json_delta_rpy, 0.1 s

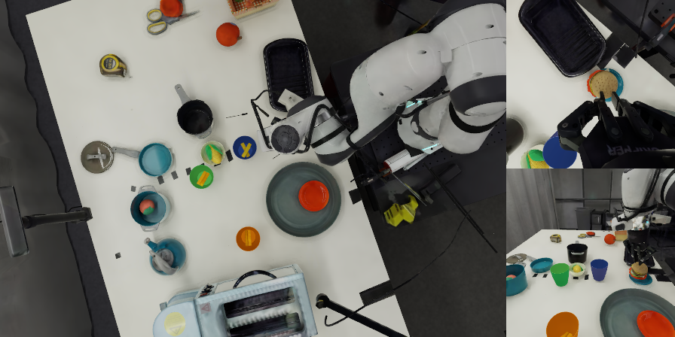R 392 -122 99, -21 -18 -96, -65 76 0, 21. Camera 586 53 1369, -3 -8 -100, -95 32 0

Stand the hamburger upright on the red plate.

{"arm": {"position": {"x": -2.3, "y": -2.9, "z": -4.0}, "grip": 0.70}}
